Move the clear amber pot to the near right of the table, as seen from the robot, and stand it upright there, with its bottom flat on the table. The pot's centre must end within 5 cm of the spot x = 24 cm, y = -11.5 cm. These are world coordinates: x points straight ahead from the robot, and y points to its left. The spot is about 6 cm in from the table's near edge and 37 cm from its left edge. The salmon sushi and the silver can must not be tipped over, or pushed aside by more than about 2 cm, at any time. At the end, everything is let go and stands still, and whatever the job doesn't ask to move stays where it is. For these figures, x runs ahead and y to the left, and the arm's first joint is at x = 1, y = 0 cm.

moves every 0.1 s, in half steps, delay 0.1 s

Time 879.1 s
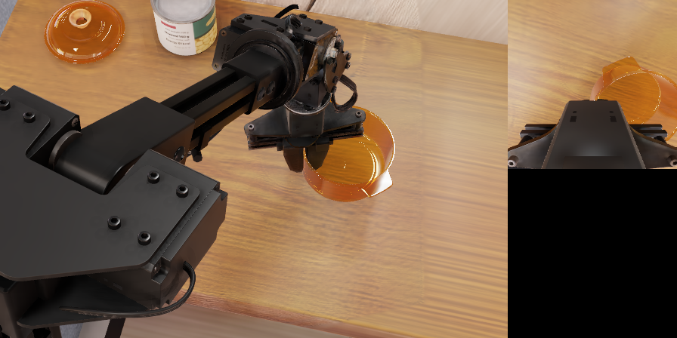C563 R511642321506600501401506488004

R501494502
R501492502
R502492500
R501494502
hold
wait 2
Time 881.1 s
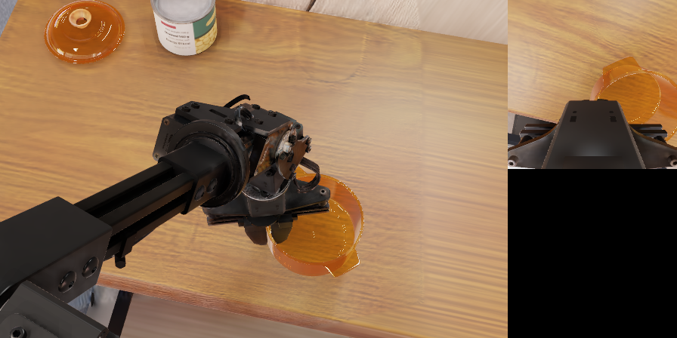C563 R503644303506600504401507489004

R494522490
R496520491
R496518491
R498518493
R499520496
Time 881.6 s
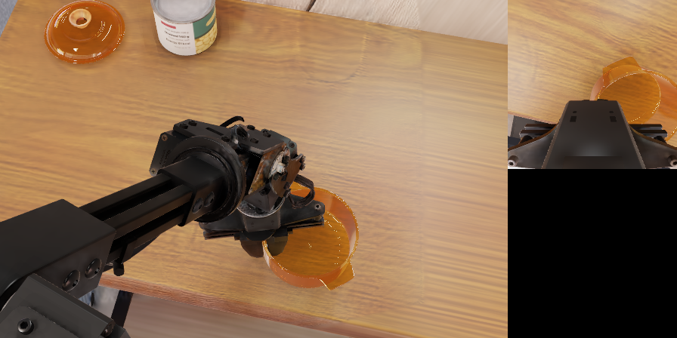C563 R502647302507600504401507489004

R499518496
R497512495
R499506498
R499506498
R499506498
R499506498
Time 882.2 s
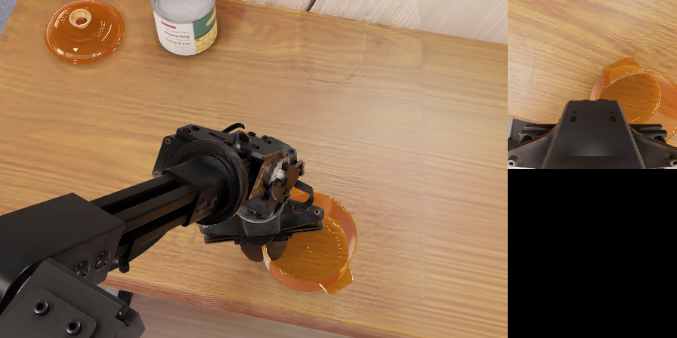C563 R502648302506600504401507489004

R499506498
hold
hold
hold
R500500500500500498540
R500500500500500498540
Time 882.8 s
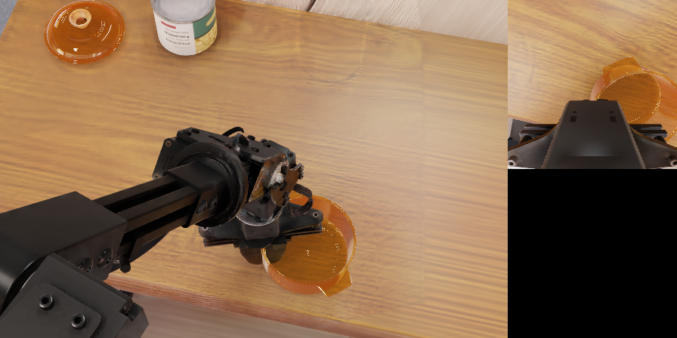C563 R502649301506600504401507489009

R500498500500500500536
R500496500500500500516
R501482502500500498505
R500468502
R500446500
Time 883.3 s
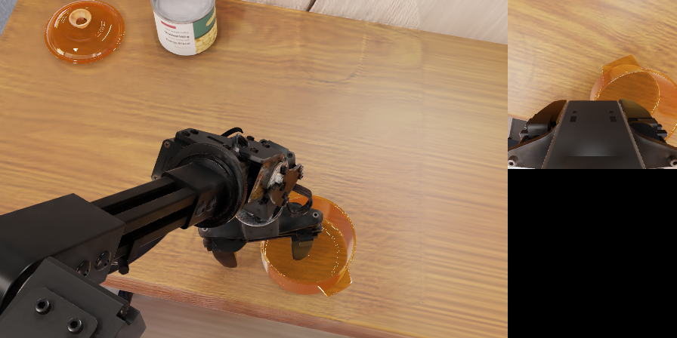C563 R502648301506600504401507489049

R500430500
R503426505
R502432507
R503458505
R501484502
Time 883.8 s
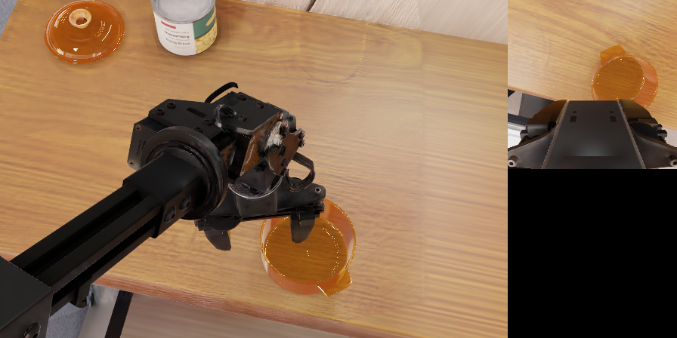C563 R502633301507600503401507489049

R500496500
R500496500
R500496500
R498496500
R500496500
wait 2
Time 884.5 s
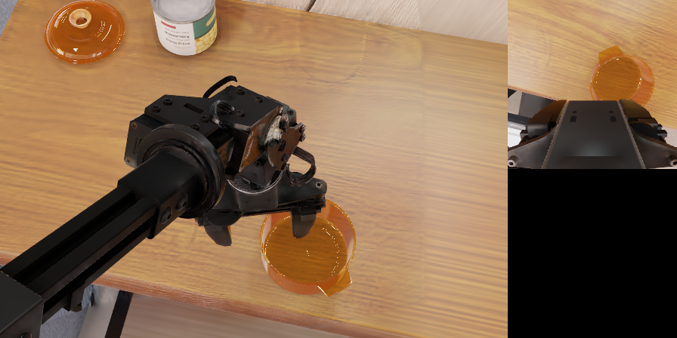C563 R501633300506600503401507489049

hold
hold
hold
hold
hold
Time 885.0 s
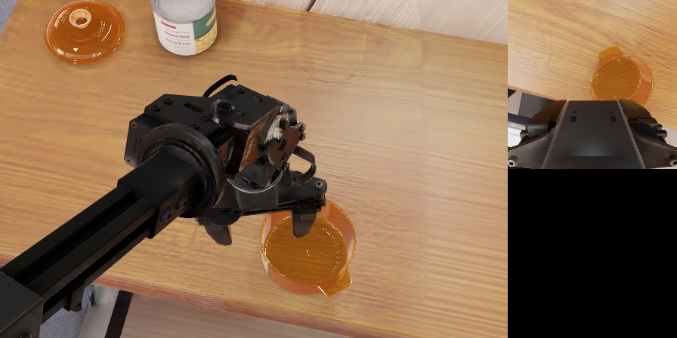C563 R501633300507600503401507489049

hold
hold
hold
hold
hold
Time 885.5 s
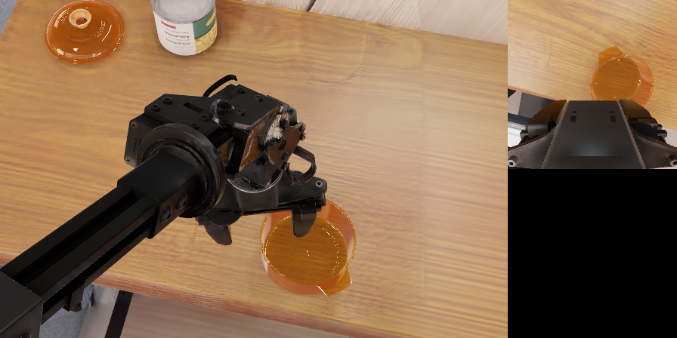C563 R501633300507600503401507489049

done
